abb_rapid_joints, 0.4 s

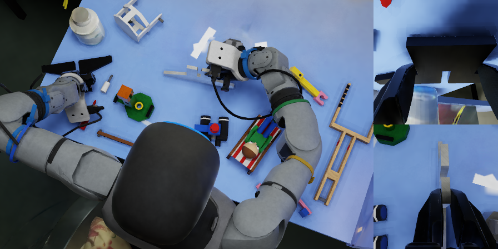R joints -76 -23 71 43 38 5 60, 314 39 81, -12 70 -71, 98 17 0, 8. L joints -3 97 -47 -12 60 1 -27, 203 339 14, 42 24 -88, -50 87 0, 60. Camera -14 -32 1008, 20 8 -98, 36 -93 0
T_ROB_R: MoveAbsJ [-75.5,-23.2,70.6,43.4,38.0,5.1,60.2], vmax, fine, tool0;
T_ROB_R: g_MoveTo 8.1;
T_ROB_L: MoveAbsJ [-3.0,97.2,-46.8,-11.6,59.9,1.0,-26.6], vmax, fine, tool0;
T_ROB_L: g_MoveTo 59.8;

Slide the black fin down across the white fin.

T_ROB_R: g_MoveTo 0.0;
T_ROB_L: MoveAbsJ [-4.6,108.8,-43.6,-18.6,47.9,-2.3,-26.1], vmax, fine, tool0;
T_ROB_L: g_MoveTo 19.4;
